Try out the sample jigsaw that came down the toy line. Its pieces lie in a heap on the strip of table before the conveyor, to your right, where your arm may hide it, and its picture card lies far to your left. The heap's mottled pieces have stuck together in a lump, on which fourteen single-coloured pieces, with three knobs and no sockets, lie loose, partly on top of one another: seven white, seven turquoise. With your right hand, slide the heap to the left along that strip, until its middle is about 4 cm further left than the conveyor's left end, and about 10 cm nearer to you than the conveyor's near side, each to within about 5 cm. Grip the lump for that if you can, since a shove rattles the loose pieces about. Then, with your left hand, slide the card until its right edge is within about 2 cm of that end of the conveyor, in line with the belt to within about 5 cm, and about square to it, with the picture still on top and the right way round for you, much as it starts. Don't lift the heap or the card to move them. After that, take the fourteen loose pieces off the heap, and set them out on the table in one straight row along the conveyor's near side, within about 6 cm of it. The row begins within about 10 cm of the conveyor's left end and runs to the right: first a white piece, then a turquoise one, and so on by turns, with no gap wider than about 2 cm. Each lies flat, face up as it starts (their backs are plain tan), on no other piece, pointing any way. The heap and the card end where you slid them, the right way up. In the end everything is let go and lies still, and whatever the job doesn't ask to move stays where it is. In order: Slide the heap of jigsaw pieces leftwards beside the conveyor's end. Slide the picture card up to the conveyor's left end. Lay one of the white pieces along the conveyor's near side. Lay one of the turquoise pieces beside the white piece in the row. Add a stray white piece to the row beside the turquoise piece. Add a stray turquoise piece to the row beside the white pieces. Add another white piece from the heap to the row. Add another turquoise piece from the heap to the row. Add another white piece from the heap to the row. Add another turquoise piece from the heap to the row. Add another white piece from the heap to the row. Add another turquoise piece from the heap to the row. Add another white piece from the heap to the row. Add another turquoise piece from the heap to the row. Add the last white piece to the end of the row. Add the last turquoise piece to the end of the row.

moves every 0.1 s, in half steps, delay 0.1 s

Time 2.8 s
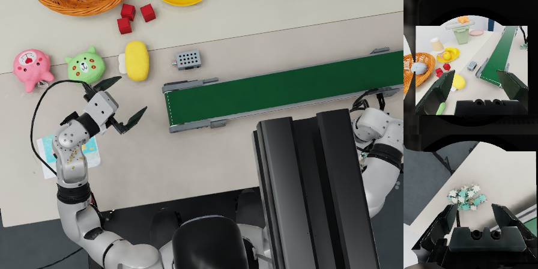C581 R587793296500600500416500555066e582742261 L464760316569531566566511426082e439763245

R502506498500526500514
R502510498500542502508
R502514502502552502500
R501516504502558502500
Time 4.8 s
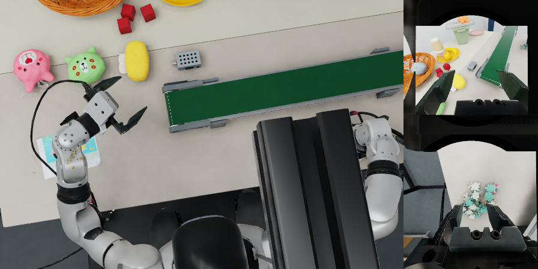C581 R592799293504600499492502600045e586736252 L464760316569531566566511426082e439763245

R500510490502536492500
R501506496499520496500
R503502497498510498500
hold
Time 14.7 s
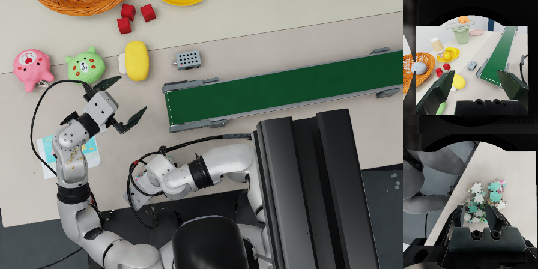C581 R477804270497600496431501573037e522754277 L464760316569531566566511426082e439763245

R498500500500500500508
R500498500
hold
R500494500
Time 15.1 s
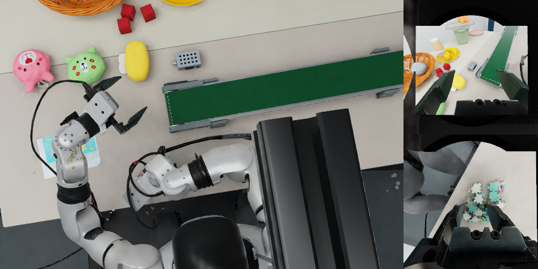C581 R477804270497600496431501572045e521754277 L464760316569531566566511426082e439763245

R500492500
R500482500
R500476498
R503480505494512509521
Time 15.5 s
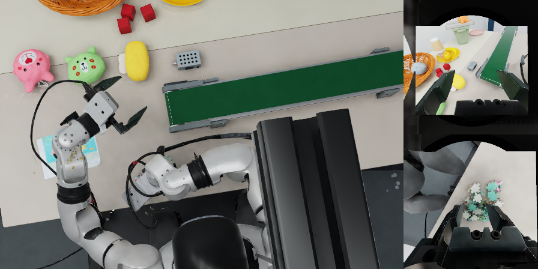C581 R477802270497600496431501572045e522754277 L464760316569531566566511426082e439763245

R504488509485522519521
R505490513479532528511
R500484516478534534500
R501480515480532534500
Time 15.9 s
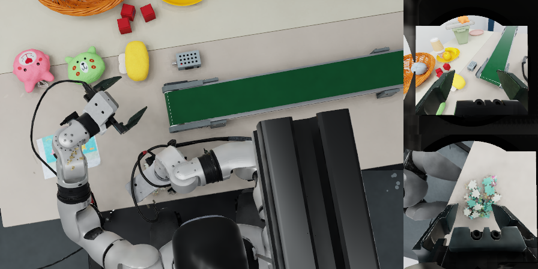C581 R478800272485598488442501581065e528756278 L464760316569531566566511426082e439763245

R499480514483530531500
R496484507489518520500
R497490503496508509500
R500496502
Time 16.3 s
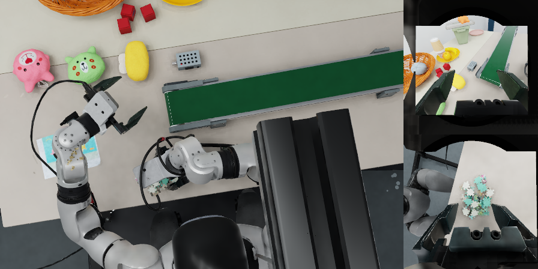C581 R478798274468593483455501589065e535762278 L464760316569531566566511426082e439763245

hold
hold
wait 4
L483514492490500510494
L465528482479498520494
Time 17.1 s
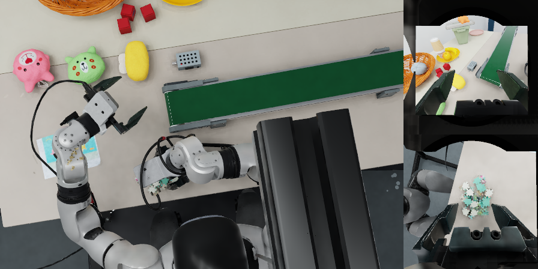C581 R479798275467593483456501590065e535762278 L464760316569532565566511426081e439763244

L432556466463498535500
L408574454455498543500
L393584447452496547500
L394588445452498547500
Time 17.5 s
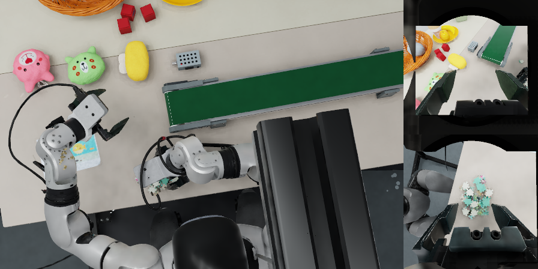C581 R479798275467593483456501590065e535762278 L452769310558558557565509424077e435757242

L392586445450498548500
L388586444450498550500
L382588440450496550500
L379588438450496550500
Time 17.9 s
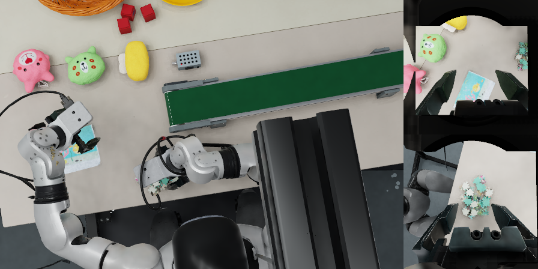C581 R479798275467593483456501590065e535762278 L434784301537585536563505423077e433751241

L390576442449494552500e510484529
L403568447447496552500e517488541
L428552457455496543500
L443538462463496535500
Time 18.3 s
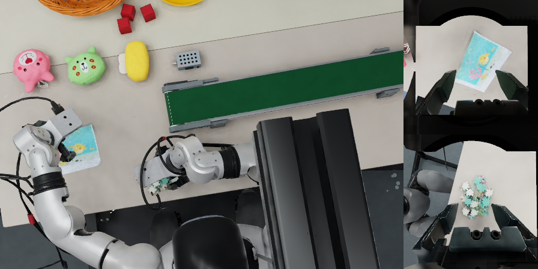C581 R479798275467593483456501590065e535762278 L418796293510599510563501423077e435749246

L463518475479496522500
L478506487491496512500
L487500493497498505500
L493498496
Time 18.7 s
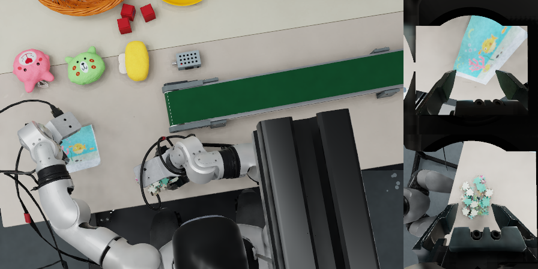C581 R479798275467593483456501590065e535762278 L413800290499600498564499423077e437750250

L491498496
L493498496
L494498499
hold
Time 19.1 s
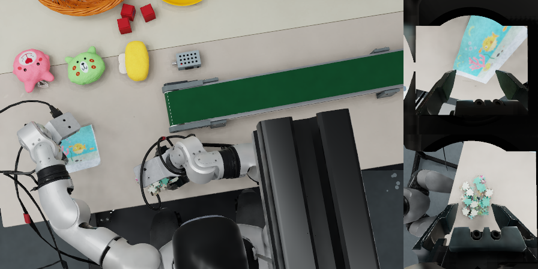C581 R479798275467593483456501590065e535762278 L413800290498600497564499423077e437750250

hold
hold
hold
L503504497
L507508495500502500500
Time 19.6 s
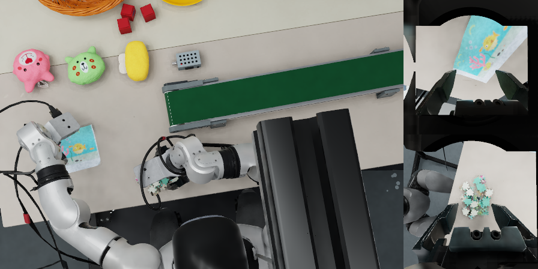C581 R479798275467593483456501590065e535762278 L412800290498600497564499424077e437750249

L510512492500504498500
L512512492500504498500
L510508494
L508510500
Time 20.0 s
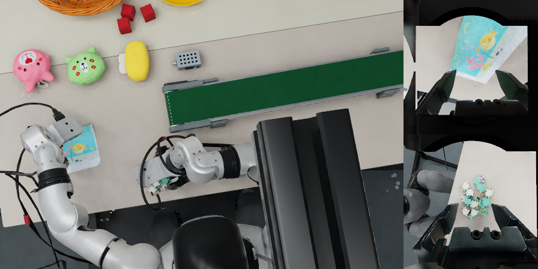C581 R479798275467593483456501590065e535762278 L413802288496600496562499422077e436751248

L504514501
L502516498
L502518498e500496500
L504518499e500496502
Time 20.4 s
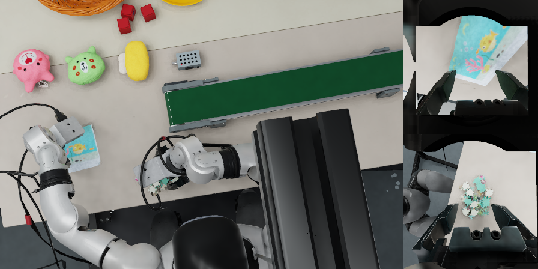C581 R479798275467593483456501590065e535762278 L413804288496600497562500422077e436751247

L503518497
L501518494
L501518496
L503518497
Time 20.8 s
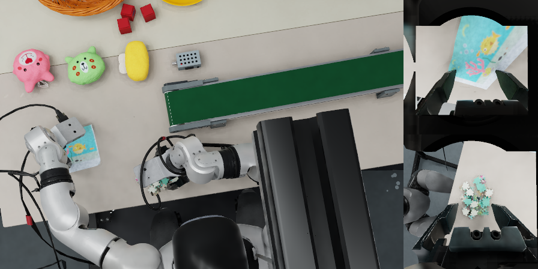C581 R479798275467593483456501590065e535762278 L413806288496600497562500421077e436751248

L500500500500500500500
L500500500
hold
hold
